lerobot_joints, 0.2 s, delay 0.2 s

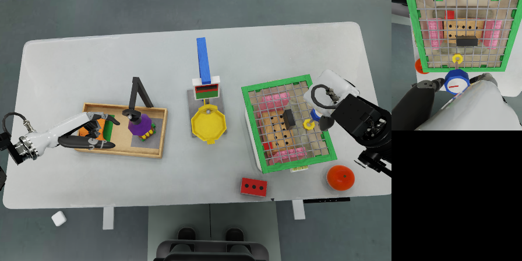R joints 102 -59 -6 108 -101 45 -5, 408 -264 193, 5 -20 -98, 98 19 1, 39, tips 32 95 226, 41 153 226, 11 109 168, -6 123 161, -22 138 155. L joints -35 75 -36 -95 48 -26 -18, 345 220 202, -12 -94 -33, 88 6 -48, 59, tips -47 84 231, -57 161 227, -16 105 170, 1 120 164, 17 134 159. Camera 160 -10 869, 29 5 -96, 1 -100 -5
{"right_j1.pos": 101.7, "right_j2.pos": -59.5, "right_j3.pos": -5.9, "right_j4.pos": 107.6, "right_j5.pos": -100.5, "right_j6.pos": 45.4, "right_j7.pos": -5.2, "right_grip.pos": 41, "right_thumb_x.pos": 31.6, "right_thumb_y.pos": 94.7, "right_thumb_z.pos": 226.1, "right_index_x.pos": 41.4, "right_index_y.pos": 152.6, "right_index_z.pos": 225.7, "right_middle_x.pos": 10.8, "right_middle_y.pos": 109.2, "right_middle_z.pos": 167.9, "right_ring_x.pos": -5.8, "right_ring_y.pos": 123.4, "right_ring_z.pos": 161.1, "right_little_x.pos": -22.4, "right_little_y.pos": 137.7, "right_little_z.pos": 155.4, "left_j1.pos": -34.8, "left_j2.pos": 74.9, "left_j3.pos": -36.0, "left_j4.pos": -95.4, "left_j5.pos": 48.1, "left_j6.pos": -26.2, "left_j7.pos": -18.4, "left_grip.pos": 63, "left_thumb_x.pos": -47.4, "left_thumb_y.pos": 83.5, "left_thumb_z.pos": 231.2, "left_index_x.pos": -56.9, "left_index_y.pos": 161.4, "left_index_z.pos": 227.5, "left_middle_x.pos": -15.7, "left_middle_y.pos": 105.2, "left_middle_z.pos": 170.0, "left_ring_x.pos": 0.8, "left_ring_y.pos": 120.2, "left_ring_z.pos": 164.3, "left_little_x.pos": 17.5, "left_little_y.pos": 134.2, "left_little_z.pos": 158.6}

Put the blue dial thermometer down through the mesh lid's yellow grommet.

{"right_j1.pos": 104.6, "right_j2.pos": -57.7, "right_j3.pos": -11.7, "right_j4.pos": 107.1, "right_j5.pos": -99.2, "right_j6.pos": 43.4, "right_j7.pos": -7.4, "right_grip.pos": 23, "right_thumb_x.pos": 31.9, "right_thumb_y.pos": 94.4, "right_thumb_z.pos": 226.2, "right_index_x.pos": 41.5, "right_index_y.pos": 152.8, "right_index_z.pos": 225.7, "right_middle_x.pos": 10.8, "right_middle_y.pos": 109.2, "right_middle_z.pos": 167.9, "right_ring_x.pos": -5.8, "right_ring_y.pos": 123.4, "right_ring_z.pos": 161.1, "right_little_x.pos": -22.4, "right_little_y.pos": 137.7, "right_little_z.pos": 155.3, "left_j1.pos": -34.8, "left_j2.pos": 74.9, "left_j3.pos": -36.0, "left_j4.pos": -95.4, "left_j5.pos": 48.1, "left_j6.pos": -26.2, "left_j7.pos": -18.4, "left_grip.pos": 66, "left_thumb_x.pos": -47.0, "left_thumb_y.pos": 83.7, "left_thumb_z.pos": 231.2, "left_index_x.pos": -56.7, "left_index_y.pos": 161.0, "left_index_z.pos": 227.6, "left_middle_x.pos": -15.7, "left_middle_y.pos": 105.2, "left_middle_z.pos": 169.9, "left_ring_x.pos": 0.8, "left_ring_y.pos": 120.2, "left_ring_z.pos": 164.3, "left_little_x.pos": 17.5, "left_little_y.pos": 134.2, "left_little_z.pos": 158.6}
